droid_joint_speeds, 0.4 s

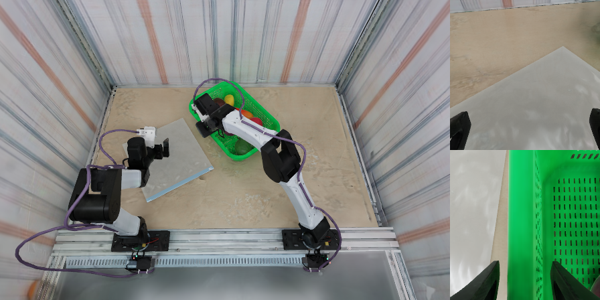R joints 42 136 119 -42 3 5, 441 82 79, 41 29 -86, 59 -81 1, 40. L joints -1 87 23 38 3 3, 385 286 77, 89 -7 -46, -9 -100 -1, 96. Camera -165 3 956, 49 0 -87, -1 -100 0

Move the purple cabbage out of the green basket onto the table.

[-0.05, -0.03, 0.57, -0.59, -0.04, -0.03, 0.51, -0.16, -0.54, 0.38, -1.06, 0.35, 0.23, 0.00]
